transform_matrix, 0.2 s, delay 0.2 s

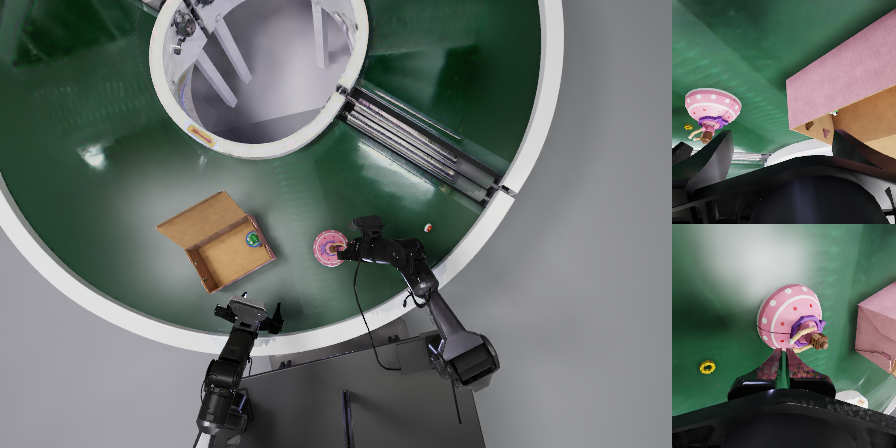R 356 -129 86, 18 46 -87, 4 88 48, 3. L 280 128 156, 58 -29 -76, 50 87 4, 80. Camera 380 -85 1189, 4 -2 -100, -26 -97 1
right matrix: -0.982 0.039 0.182 0.356 0.121 0.878 0.464 -0.129 -0.142 0.478 -0.867 0.086; gripper: 0.003
left matrix: -0.650 0.497 0.576 0.280 0.403 0.867 -0.294 0.128 -0.645 0.041 -0.763 0.156; gripper: 0.080

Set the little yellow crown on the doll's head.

right matrix: -0.887 -0.109 0.449 0.366 0.093 0.910 0.404 -0.160 -0.452 0.400 -0.797 0.073; gripper: 0.018
left matrix: -0.649 0.496 0.576 0.280 0.403 0.867 -0.293 0.128 -0.645 0.042 -0.763 0.156
